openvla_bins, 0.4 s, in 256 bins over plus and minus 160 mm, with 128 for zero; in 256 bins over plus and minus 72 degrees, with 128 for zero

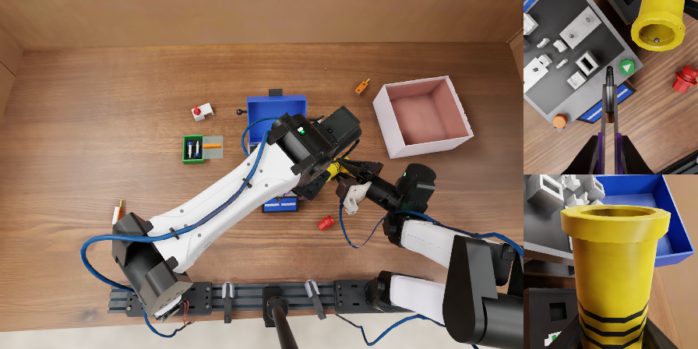R 192 -18 735, -71 -52 48, 19 -80 -57, 34. L 76 11 626, 8 18 98, 79 59 -17, 15. Camera 787, 0 -31 -95

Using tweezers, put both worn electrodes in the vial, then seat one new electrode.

128 128 128 128 128 128 58 138 125 137 127 130 139 33
